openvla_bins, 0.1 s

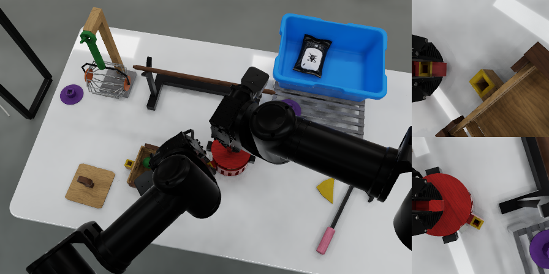R 69 17 849, 7 28 96, 86 47 -20, 14. L 1 87 906, 30 21 93, -50 -80 34, 20. Camera 896, 0 -39 -92

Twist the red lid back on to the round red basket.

128 128 128 128 128 128 0 128 128 128 128 128 128 20
